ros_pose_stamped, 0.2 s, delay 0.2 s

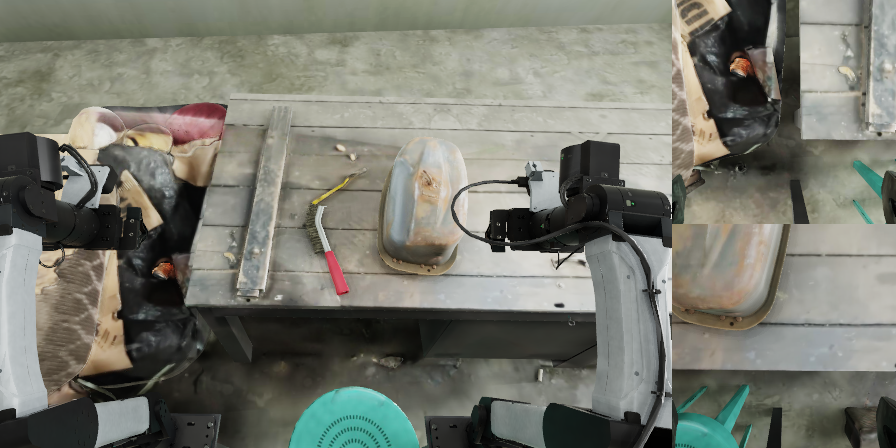R 284 -334 291, 45 2 -89, 1 -100 -1, 96. L 272 361 296, 45 2 -89, 3 -100 -1, 98. Camera -83 -7 846, 57 -2 -82, 0 -100 2
right_pose: {position: {x: 0.2842, y: -0.3344, z: 0.2910}, orientation: {x: -0.972, y: -0.006, z: -0.234, w: 0.008}}
right_gripper: {position: 0.0965}
left_pose: {position: {x: 0.2721, y: 0.3608, z: 0.2961}, orientation: {x: -0.972, y: -0.014, z: -0.233, w: 0.006}}
left_gripper: {position: 0.0982}

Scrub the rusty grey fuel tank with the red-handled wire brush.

right_pose: {position: {x: 0.2959, y: -0.2665, z: 0.2750}, orientation: {x: -0.974, y: -0.024, z: -0.223, w: 0.007}}
right_gripper: {position: 0.0891}
